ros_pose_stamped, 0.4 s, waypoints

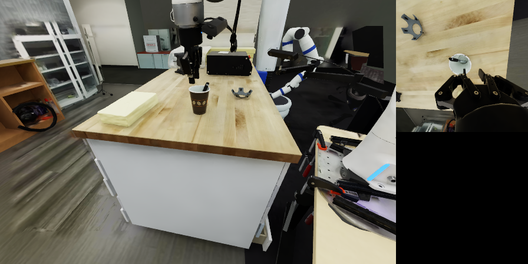R 622 148 162, 3 -15 -99, -20 97 -15, 44. Camera 287 629 313, 46 -69 -56, -84 -55 -1
pose: {position: {x: 0.6217, y: 0.1480, z: 0.1617}, orientation: {x: -0.104, y: 0.992, z: -0.077, w: 0.007}}
gripper: {position: 0.0444}

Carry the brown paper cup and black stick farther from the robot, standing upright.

pose: {position: {x: 0.6201, y: 0.1510, z: 0.1795}, orientation: {x: -0.105, y: 0.991, z: -0.078, w: 0.007}}
gripper: {position: 0.0878}
